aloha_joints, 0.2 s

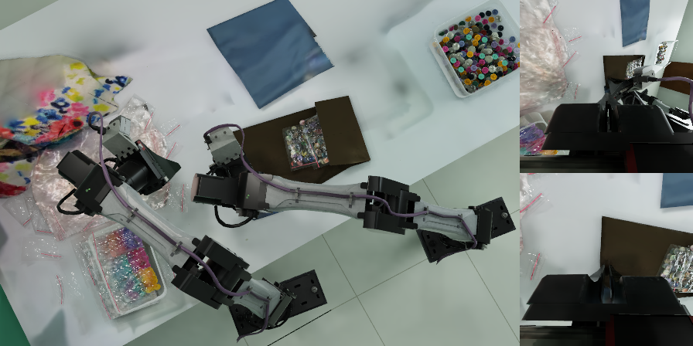R joints 62 143 126 -56 32 51, 308 206 27, 58 -4 -81, 8 -99 10, 9. L joints 34 115 101 -78 45 28, 348 328 150, 37 -61 -70, -3 -76 65, 0. Camera 126 217 1365, 12 -4 -99, -36 -93 0
[0.587, 2.005, 1.756, -1.359, 0.792, 0.482, 0.00, 1.079, 2.504, 2.195, -0.973, 0.562, 0.883, 0.10]

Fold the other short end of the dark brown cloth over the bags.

[0.587, 2.005, 1.756, -1.357, 0.792, 0.482, 0.00, 1.066, 2.475, 2.134, -0.911, 0.526, 0.870, 0.00]
